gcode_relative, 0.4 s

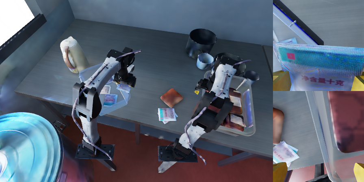R 272 -382 187, -1 -1 -100, -49 -87 1, 83. L 346 71 180, 13 -5 -99, -29 -96 1, 65. Camera -179 -20 890, 56 3 -83, 3 -100 -1

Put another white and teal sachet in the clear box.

T1 G91 G1 X29.9 Y46.7 Z-4.6 A0.0 B0.2 C-4.7 S82.8
T2 G91 G1 X2.9 Y58.1 Z0.8 A1.9 B3.0 C7.2 S60.6
